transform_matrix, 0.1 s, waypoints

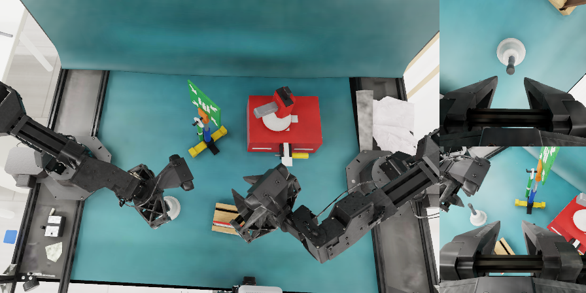R -102 -30 324, 56 59 -58, 73 -68 1, 32. L -111 181 157, 5 -9 -99, -86 -50 0, 35. Camera -254 9 988, 34 2 -94, 5 -100 0
right matrix: 0.392 0.729 0.561 -0.102 0.432 -0.684 0.587 -0.030 0.812 0.012 -0.584 0.324; gripper: 0.032
left matrix: 0.500 -0.865 0.048 -0.111 -0.860 -0.502 -0.090 0.181 0.102 0.004 -0.995 0.157; gripper: 0.035

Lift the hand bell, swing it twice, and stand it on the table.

right matrix: 0.398 0.729 0.557 -0.103 0.430 -0.684 0.589 -0.030 0.810 0.006 -0.586 0.328
left matrix: 0.497 -0.867 0.045 -0.112 -0.862 -0.499 -0.086 0.181 0.097 0.004 -0.995 0.157; gripper: 0.034
